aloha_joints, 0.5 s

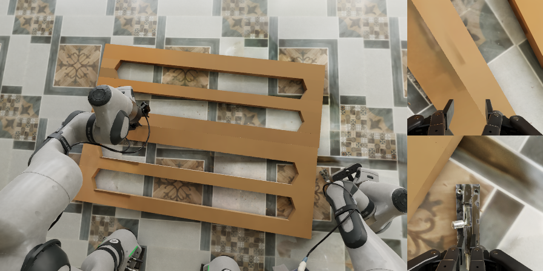R joints -50 40 9 -107 -11 145 -74, 479 -655 19, 0 0 -100, 64 -77 0, 12. L joints -7 22 10 -120 -6 141 -59, 584 262 116, 0 1 -100, 90 -44 0, 48. Camera 477 -104 1003, 11 9 -99, 22 -97 -6
[-0.124, 0.380, 0.169, -2.087, -0.097, 2.455, -1.023, 0.54, -0.872, 0.691, 0.166, -1.861, -0.200, 2.535, -1.286, 0.14]

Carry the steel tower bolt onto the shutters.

[-0.124, 0.380, 0.169, -2.087, -0.097, 2.455, -1.023, 0.54, -0.797, 0.596, 0.122, -1.830, -0.110, 2.413, -0.886, 0.00]
